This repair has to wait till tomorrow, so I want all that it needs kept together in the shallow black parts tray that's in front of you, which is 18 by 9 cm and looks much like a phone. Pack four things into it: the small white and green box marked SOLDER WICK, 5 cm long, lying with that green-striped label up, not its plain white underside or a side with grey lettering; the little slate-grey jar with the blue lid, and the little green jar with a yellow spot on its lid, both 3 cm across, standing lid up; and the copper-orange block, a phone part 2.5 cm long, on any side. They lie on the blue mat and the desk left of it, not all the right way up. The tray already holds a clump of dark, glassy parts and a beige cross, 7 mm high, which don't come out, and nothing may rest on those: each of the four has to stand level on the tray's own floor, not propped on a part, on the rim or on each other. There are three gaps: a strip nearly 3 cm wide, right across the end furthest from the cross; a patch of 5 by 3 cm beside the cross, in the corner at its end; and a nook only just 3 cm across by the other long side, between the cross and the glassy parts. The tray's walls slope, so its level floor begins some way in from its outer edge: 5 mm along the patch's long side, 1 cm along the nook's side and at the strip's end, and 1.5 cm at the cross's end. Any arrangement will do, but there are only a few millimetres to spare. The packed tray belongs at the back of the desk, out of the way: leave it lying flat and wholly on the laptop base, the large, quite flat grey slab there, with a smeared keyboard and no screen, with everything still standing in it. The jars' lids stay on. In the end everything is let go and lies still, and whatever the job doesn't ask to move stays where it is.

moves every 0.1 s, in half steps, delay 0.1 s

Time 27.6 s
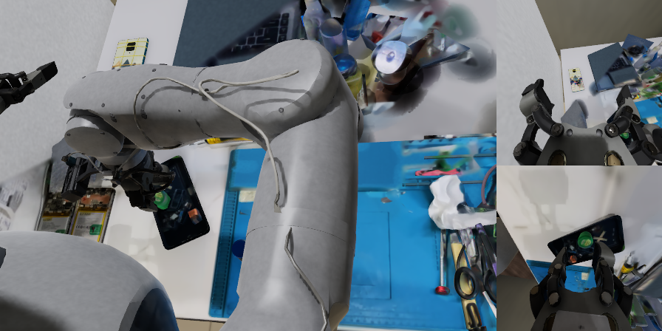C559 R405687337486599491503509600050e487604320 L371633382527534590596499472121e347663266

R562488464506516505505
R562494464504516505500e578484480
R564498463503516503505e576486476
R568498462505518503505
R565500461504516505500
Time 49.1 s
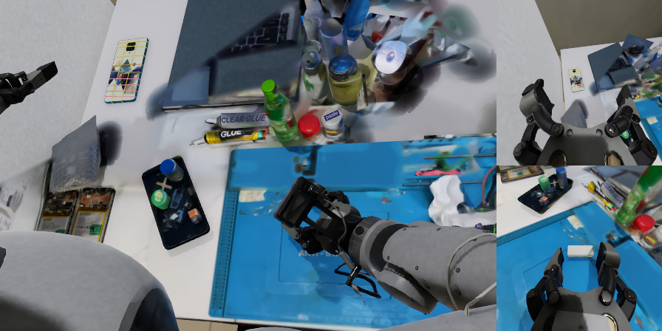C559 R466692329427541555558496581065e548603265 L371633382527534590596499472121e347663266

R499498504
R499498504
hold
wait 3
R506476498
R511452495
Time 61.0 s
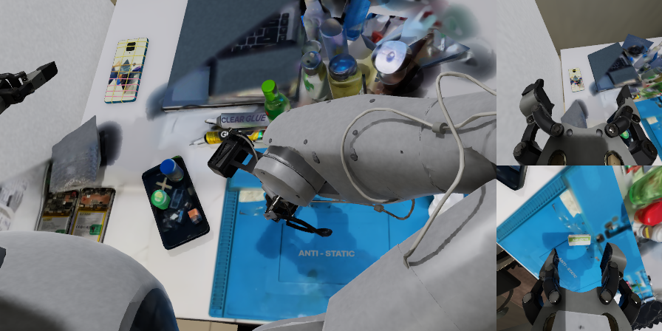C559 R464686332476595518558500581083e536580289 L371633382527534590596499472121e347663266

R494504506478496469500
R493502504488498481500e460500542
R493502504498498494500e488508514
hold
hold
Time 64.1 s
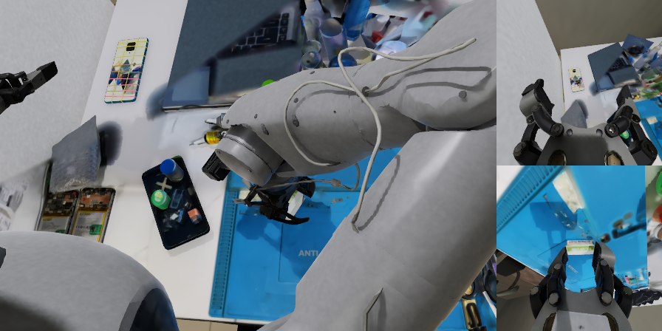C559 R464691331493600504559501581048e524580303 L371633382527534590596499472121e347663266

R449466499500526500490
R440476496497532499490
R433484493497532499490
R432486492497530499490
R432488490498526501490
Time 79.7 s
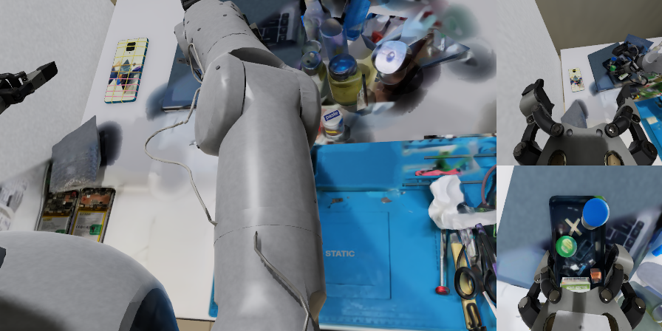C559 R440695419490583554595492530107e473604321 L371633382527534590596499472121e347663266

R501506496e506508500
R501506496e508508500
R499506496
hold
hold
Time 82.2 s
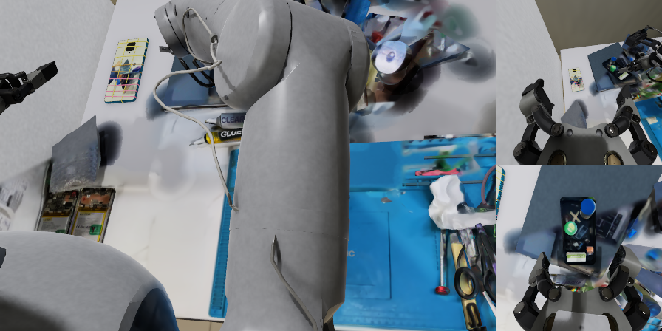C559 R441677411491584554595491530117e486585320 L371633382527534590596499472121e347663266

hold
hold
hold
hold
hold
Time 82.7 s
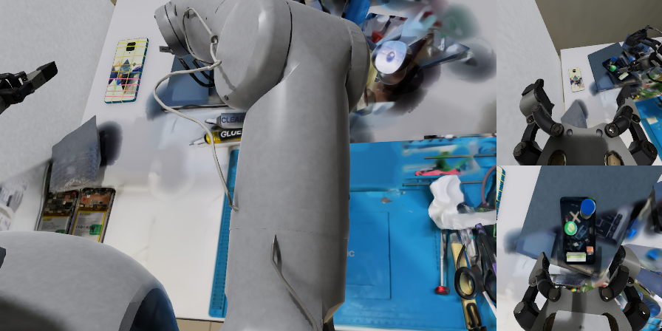C559 R441677411491584554595491530117e486585320 L371633382527534590596499472121e347663266

done
